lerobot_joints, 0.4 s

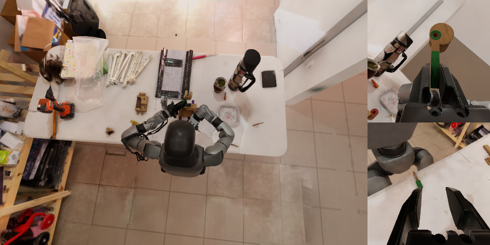R joints -57 -36 51 7 17 -16 91, 149 -3 99, -65 49 -58, 56 83 8, 35. L joints -33 66 -37 -38 -110 -12 -19, 257 17 301, 46 -79 40, -73 -9 67, 11. Camera -8 -13 1044, 21 3 -98, 12 -99 -1
{"right_j1.pos": -57.3, "right_j2.pos": -35.6, "right_j3.pos": 50.6, "right_j4.pos": 6.7, "right_j5.pos": 17.3, "right_j6.pos": -15.5, "right_j7.pos": 91.5, "right_grip.pos": 43, "left_j1.pos": -32.7, "left_j2.pos": 66.2, "left_j3.pos": -37.5, "left_j4.pos": -37.6, "left_j5.pos": -109.8, "left_j6.pos": -12.5, "left_j7.pos": -18.9, "left_grip.pos": 13}

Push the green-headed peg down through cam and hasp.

{"right_j1.pos": -66.8, "right_j2.pos": -24.4, "right_j3.pos": 67.8, "right_j4.pos": 15.0, "right_j5.pos": 3.1, "right_j6.pos": -26.9, "right_j7.pos": 91.5, "right_grip.pos": 44, "left_j1.pos": -31.6, "left_j2.pos": 65.2, "left_j3.pos": -35.6, "left_j4.pos": -37.5, "left_j5.pos": -109.1, "left_j6.pos": -11.0, "left_j7.pos": -18.2, "left_grip.pos": 0}
